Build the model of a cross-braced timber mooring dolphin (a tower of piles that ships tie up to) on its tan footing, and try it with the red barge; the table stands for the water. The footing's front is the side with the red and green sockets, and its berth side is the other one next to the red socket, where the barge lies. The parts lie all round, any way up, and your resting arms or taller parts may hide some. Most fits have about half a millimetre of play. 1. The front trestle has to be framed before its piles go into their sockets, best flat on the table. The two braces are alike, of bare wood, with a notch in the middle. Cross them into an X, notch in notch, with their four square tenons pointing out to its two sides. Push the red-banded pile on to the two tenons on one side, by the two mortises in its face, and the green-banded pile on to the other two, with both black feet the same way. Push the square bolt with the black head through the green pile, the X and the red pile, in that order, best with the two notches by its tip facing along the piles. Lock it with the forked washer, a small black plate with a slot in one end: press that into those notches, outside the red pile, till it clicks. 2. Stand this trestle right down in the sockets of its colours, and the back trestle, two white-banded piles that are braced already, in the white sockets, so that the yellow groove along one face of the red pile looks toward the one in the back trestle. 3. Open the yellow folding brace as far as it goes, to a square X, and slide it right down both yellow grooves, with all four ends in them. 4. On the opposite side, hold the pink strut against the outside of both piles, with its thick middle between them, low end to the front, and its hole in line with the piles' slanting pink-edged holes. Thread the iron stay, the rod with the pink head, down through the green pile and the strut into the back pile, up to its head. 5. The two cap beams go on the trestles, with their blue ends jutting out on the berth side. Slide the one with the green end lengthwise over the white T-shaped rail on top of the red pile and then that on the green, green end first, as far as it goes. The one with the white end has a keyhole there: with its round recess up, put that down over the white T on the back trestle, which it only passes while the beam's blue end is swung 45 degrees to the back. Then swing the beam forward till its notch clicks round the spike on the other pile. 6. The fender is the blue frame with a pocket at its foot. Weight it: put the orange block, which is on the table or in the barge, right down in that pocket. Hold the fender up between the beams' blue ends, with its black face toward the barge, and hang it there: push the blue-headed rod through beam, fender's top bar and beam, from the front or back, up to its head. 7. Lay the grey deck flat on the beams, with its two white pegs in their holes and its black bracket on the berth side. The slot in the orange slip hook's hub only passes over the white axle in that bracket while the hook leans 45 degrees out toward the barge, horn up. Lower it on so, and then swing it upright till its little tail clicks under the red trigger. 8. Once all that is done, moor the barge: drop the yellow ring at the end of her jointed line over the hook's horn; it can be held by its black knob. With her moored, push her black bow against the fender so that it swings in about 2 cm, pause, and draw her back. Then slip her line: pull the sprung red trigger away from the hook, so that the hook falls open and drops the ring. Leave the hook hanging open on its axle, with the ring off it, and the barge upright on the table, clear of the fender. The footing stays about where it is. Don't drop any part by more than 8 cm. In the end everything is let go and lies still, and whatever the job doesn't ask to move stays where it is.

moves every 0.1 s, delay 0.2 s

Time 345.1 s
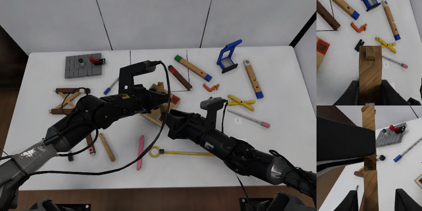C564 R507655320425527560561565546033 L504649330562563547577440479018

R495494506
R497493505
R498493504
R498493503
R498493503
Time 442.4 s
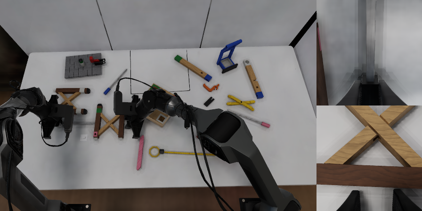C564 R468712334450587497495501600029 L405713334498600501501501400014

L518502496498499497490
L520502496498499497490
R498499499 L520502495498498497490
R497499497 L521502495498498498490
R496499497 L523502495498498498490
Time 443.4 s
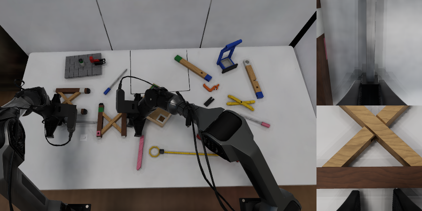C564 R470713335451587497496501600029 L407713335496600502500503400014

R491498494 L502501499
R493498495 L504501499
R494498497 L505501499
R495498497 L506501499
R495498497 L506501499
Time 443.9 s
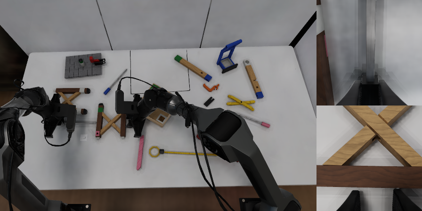C564 R470713335451587497496501600029 L406712335496600503500503400014

R495498498 L502502498
R495498497 L500503497498498498490
R495498497 L498504497498497498490
R496498498 L500506495497497497490
R498498500 L503508493496496496490
R500499502 L504510491496497495490
R500499502 L504508492496497496490
R501499502 L504506493497498497490
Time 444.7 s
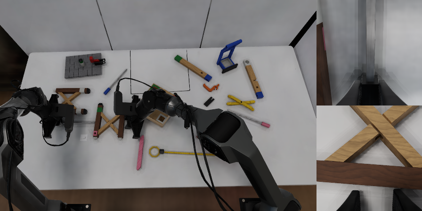C564 R468712333450587497495501600029 L405714334498600502502502400014

R506502503 L502503494497499499490
R509504505 L501503494497500499490
R509504505 L501503494
R508503503 L501503494
R507503502 L500503494
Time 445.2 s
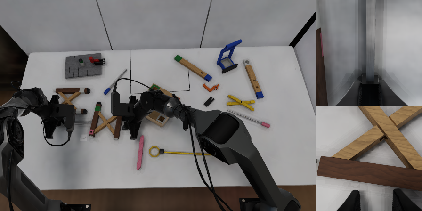C564 R466711333449586497495500600029 L406714334500600501504501400014

R505503501 L500503495
R504503499 L500503496
R503502498 L500503496
R502502497 L500503496
R501501498 L500502497
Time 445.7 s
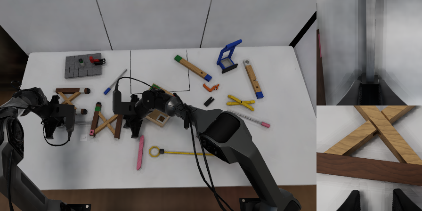C564 R467712334449586498495500600029 L406714334500600500504500400014

L500502497
L500502497
L500502497
L501502500499502500490
L502502503499504500490
L502501506499505500490
L503501508500506501490
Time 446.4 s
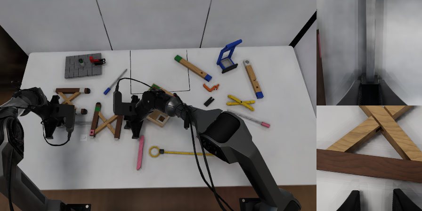C564 R468712333450586497495501600029 L406714334500600499503499400014

L504501511501507501490
L505501514502508501490
L505501516503508501490
L505501516504507502490
L504501514504505502490
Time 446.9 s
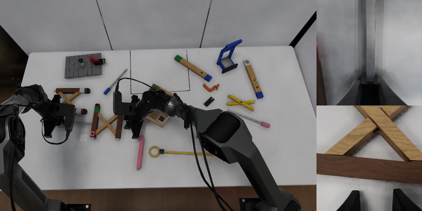C564 R468712333450586497495501600029 L406714334501600496497496400014

L503501512504504501490
L504501512504503501490
L506501511504503500490
L507502511504502500490
L509502511504502500490
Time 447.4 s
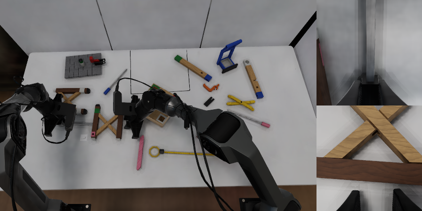C564 R468712333450586497495501600029 L407714335500600495494495400014

L511502510504502500490
L513502510504501500490
L515502509504501500490
L516502508504501499490
L514502507504500499490
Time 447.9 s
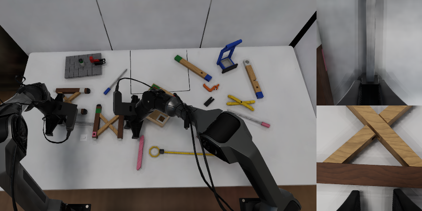C564 R468712333450587497495501600029 L409714335500600496492496400014

L515502506504500500490
L518502505503500500490
R498499500 L519502505503500500490
R497499499 L500500500500500500490
R496498498 L500500500
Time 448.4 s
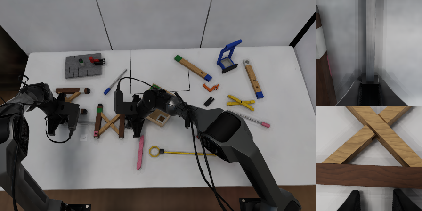C564 R469712334450587497496501600029 L410714336499600497493497400014

R496498498
R496499498
R497499498
R497498499 L501501498501497500490
R497499499 L500501495503495501490
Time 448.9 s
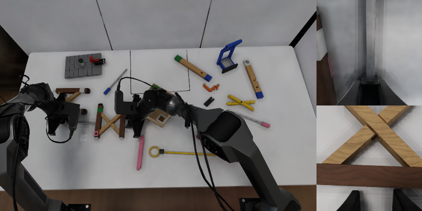C564 R469712334450587497496501600029 L410714336499600497492497400014

R498499499 L500501493504493501490
R498499500 L500501494504493501490
R500499503 L500501495502495501490
R504500507 L500501496
R504500507 L502501497
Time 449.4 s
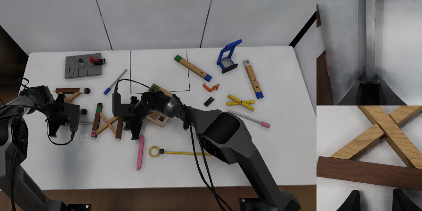C564 R467712332450587496494501600029 L410714335498600500498500400014

R504500505 L504501497500499500490
R503501504 L505501497
R503501503 L507501497
R502501502 L510501497
L512501497500501499490
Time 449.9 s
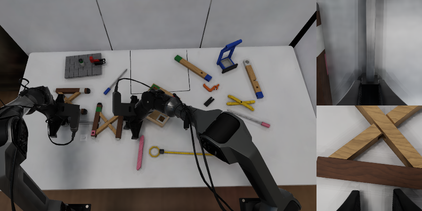C564 R467712333450586497495500600029 L410714335498600500499500400014

L513501498
L514501498
L515502498
L515502498
L515502498
